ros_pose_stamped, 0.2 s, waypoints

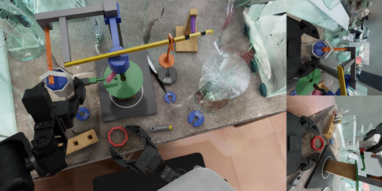R 299 83 10, 74 61 -30, 64 -77 0, 81. L 467 193 227, 84 -6 -54, -8 -100 0, 84. Camera 200 16 977, 22 -5 -97, -23 -97 0
right_pose: {position: {x: 0.2988, y: 0.0833, z: 0.0099}, orientation: {x: -0.759, y: -0.272, z: -0.557, w: 0.201}}
right_gripper: {position: 0.0811}
left_pose: {position: {x: 0.4672, y: 0.1929, z: 0.2273}, orientation: {x: 0.876, y: -0.034, z: 0.481, w: 0.017}}
left_gripper: {position: 0.0840}

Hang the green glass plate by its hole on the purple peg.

right_gripper: {position: 0.0820}
left_pose: {position: {x: 0.4660, y: 0.1917, z: 0.2280}, orientation: {x: 0.876, y: -0.034, z: 0.481, w: 0.019}}
